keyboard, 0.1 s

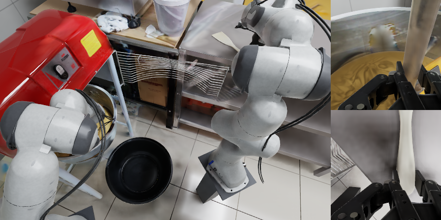R 436 674 810, -11 98 18, 88 1 48, 28. L -544 935 600, -62 38 69, 74 0 67, 24. Camera 1598, 0 83 56, 100 0 0

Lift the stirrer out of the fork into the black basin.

R> a7 r13 s2 x28 L> d2 r1 s1 x24
